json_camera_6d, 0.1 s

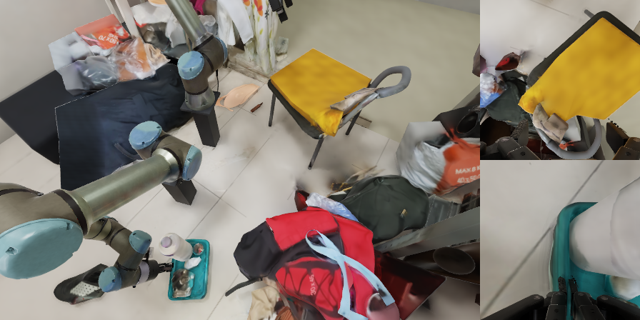R -312 474 988, 36 28 89, 93 -16 -32, 5. L 158 -489 733, 51 56 66, 30 -83 47, 88. Camera 1157, -5 -52 -86
{"right": {"position": [-0.312, 0.474, 0.988], "rotation": [-0.055, -0.945, 0.323, 0.931, -0.165, -0.324], "gripper": 0.005}, "left": {"position": [0.158, -0.489, 0.733], "rotation": [-0.809, 0.038, 0.587, 0.301, -0.830, 0.469], "gripper": 0.088}}

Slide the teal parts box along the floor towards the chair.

{"right": {"position": [-0.313, 0.475, 0.986], "rotation": [-0.053, -0.943, 0.328, 0.932, -0.164, -0.322], "gripper": 0.000}, "left": {"position": [0.158, -0.489, 0.733], "rotation": [-0.809, 0.038, 0.587, 0.301, -0.830, 0.469], "gripper": 0.088}}
